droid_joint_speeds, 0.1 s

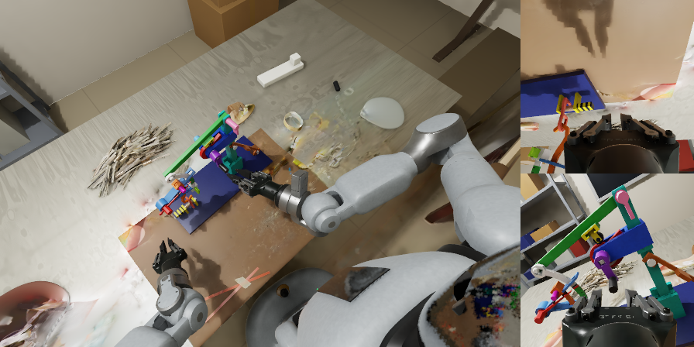R joints -17 47 -67 121 78 27 55, 482 -2 221, 88 36 -31, 19 -86 -47, 36. L joints 7 -16 84 -123 95 13 50, 447 273 111, 77 -3 -64, 4 100 0, 15. Camera 138 129 960, 36 -24 -90, -55 -83 0

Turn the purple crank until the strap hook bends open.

[-0.01, 0.02, 0.01, -0.03, 0.00, 0.00, 0.00, 0.64, 0.00, 0.00, 0.00, 0.00, 0.00, 0.00, 0.00, 0.86]
